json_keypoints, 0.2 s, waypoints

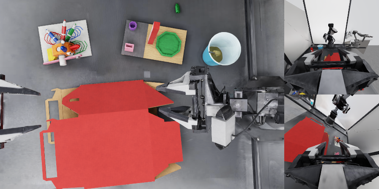R 23 -99 246, 3 94 -35, 82 17 54, 53. L 3 166 318, 1 -100 4, -100 -1 2, 57. Camera 1 -9 867, 6 -7 -100, -2 -100 7
{"right": {"points": [19.0, -211.3, 287.2, -6.8, -104.9, 226.0, 53.0, -92.7, 265.2]}, "left": {"points": [1.9, 286.2, 312.6, -35.3, 166.0, 318.4, 41.5, 166.7, 317.0]}}

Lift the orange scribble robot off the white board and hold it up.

{"right": {"points": [28.9, -181.1, 285.4, 12.1, -80.7, 213.3, 61.8, -64.3, 256.6]}}
